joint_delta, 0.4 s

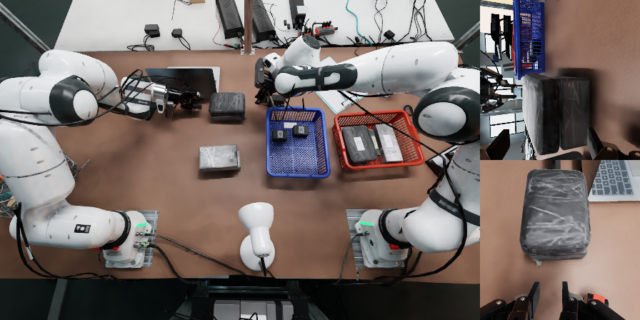R joints 15 39 25 -98 9 150 -62, 566 -35 117, 3 45 -90, 100 -6 0, 30. L joints -4 42 -2 -106 -82 111 -124, 581 230 78, -4 -94 -34, 0 34 -94, 88. Camera -11 34 933, 32 2 -95, 0 -100 -2

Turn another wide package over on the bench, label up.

R505546505534502513485501 L500500500500500500500501
